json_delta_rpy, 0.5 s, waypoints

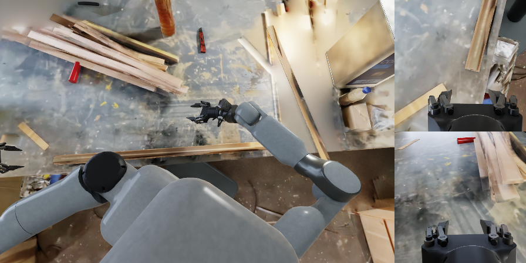R 367 226 78, -23 76 -60, 96 27 -2, 63. L -216 674 161, 17 -13 -98, -60 -80 0, 72. Camera 111 12 972, 21 14 -97, 56 -83 0

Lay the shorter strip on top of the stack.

{"right": {"position": {"x": 283.0, "y": -160.1, "z": -23.0}, "rotation": {"roll": 0.3, "pitch": 0.6, "yaw": -31.3}, "grip": 0.72}, "left": {"position": {"x": -0.1, "y": 0.0, "z": 0.0}, "rotation": {"roll": 0.0, "pitch": 0.0, "yaw": -0.1}, "grip": 0.81}}
